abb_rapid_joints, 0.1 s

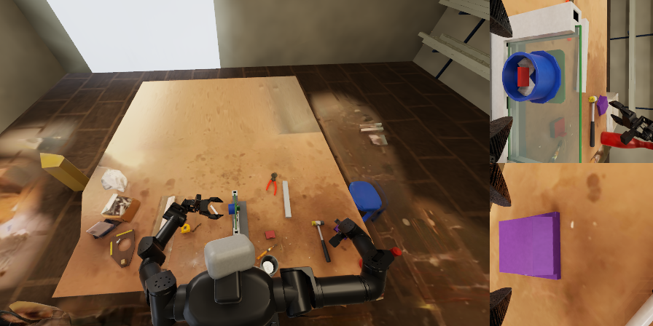R joints -4 -92 36 -79 44 -15 33, 352 -729 62, 29 -41 -87, 82 57 0, 92. L joints -48 37 -59 -61 39 -9 -65, 516 61 128, 2 -94 -34, -100 -2 -1, 90. Camera -49 -51 1307, 63 -3 -78, -6 -100 -1
T_ROB_R: MoveAbsJ [-4.1,-91.7,36.2,-79.0,43.6,-14.6,32.9], vmax, fine, tool0;
T_ROB_R: g_MoveTo 92.2;
T_ROB_L: MoveAbsJ [-48.4,36.9,-59.3,-61.1,39.0,-9.2,-64.6], vmax, fine, tool0;
T_ROB_L: g_MoveTo 89.8;

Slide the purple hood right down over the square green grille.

T_ROB_R: MoveAbsJ [-4.7,-89.5,35.2,-76.6,46.0,-16.2,33.1], vmax, fine, tool0;
T_ROB_R: g_MoveTo 92.4;
T_ROB_L: g_MoveTo 89.5;
